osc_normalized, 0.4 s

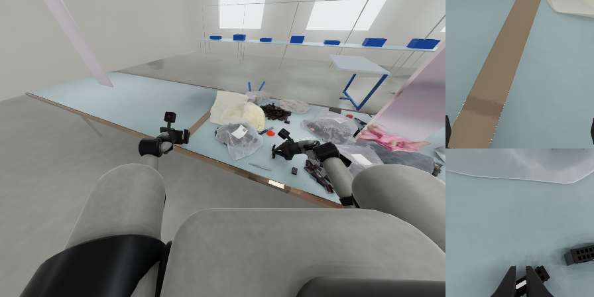R 525 -225 41, 46 55 -70, 77 -64 0, 6. L 580 281 126, 88 -15 -44, -17 -99 0, 89. Base. Camera 62 58 534, 70 0 -71, 0 -100 0

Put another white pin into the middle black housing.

[0.008, 0.001, -0.016, 0.000, 0.000, 0.000, 1.00, 0.000, 0.000, 0.000, 0.000, 0.000, 0.000, -0.98, 0.000, 0.000, 0.000]
